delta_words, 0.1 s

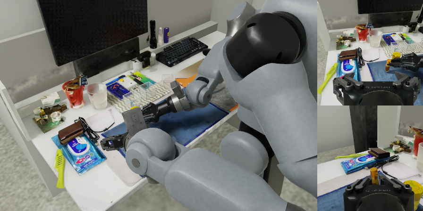R -113 681 700, -91 38 -16, -17 0 99, 19. L -117 561 532, -37 57 73, 88 -3 47, 102. Camera 750, 0 65 76, 100 0 0

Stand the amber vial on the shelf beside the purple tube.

R right 1 up 36 away 6 tipaway 0 close 19
